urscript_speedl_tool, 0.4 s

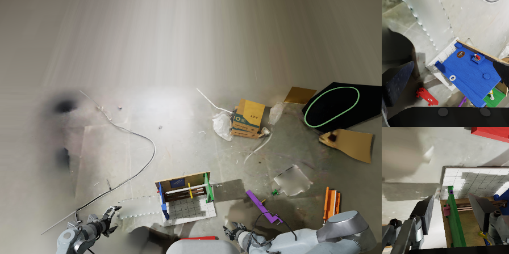R 166 1409 235, -33 80 50, -91 -14 -39, 49. L -364 1311 258, 36 81 47, 25 -57 78, 101. Camera 1564, -1 87 50, 100 2 0

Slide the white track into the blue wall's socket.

speedl(in_tool([0.087, -0.055, -0.030, -0.03, 0.00, -0.05]), a=5) # right
rq_move(130) # right
speedl(in_tool([0.000, 0.000, 0.000, 0.00, 0.00, 0.00]), a=5) # left
rq_move(0) # left
